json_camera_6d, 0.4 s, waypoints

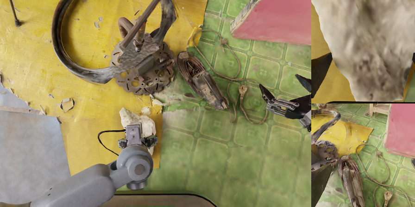R 321 -63 554, -23 -71 67, 96 -26 6, 101. L -68 135 844, -5 -8 100, 99 -11 4, 100. Camera 909, 3 -10 -99
{"right": {"position": [0.321, -0.063, 0.554], "rotation": [-0.127, -0.657, -0.744, 0.964, -0.257, 0.062], "gripper": 0.101}, "left": {"position": [-0.068, 0.135, 0.844], "rotation": [-0.103, -0.991, -0.083, 0.993, -0.107, 0.043], "gripper": 0.100}}

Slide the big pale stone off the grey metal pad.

{"right": {"position": [0.321, -0.063, 0.554], "rotation": [-0.127, -0.657, -0.744, 0.964, -0.257, 0.062], "gripper": 0.101}, "left": {"position": [-0.069, 0.129, 0.873], "rotation": [-0.119, -0.990, -0.079, 0.991, -0.123, 0.047], "gripper": 0.101}}
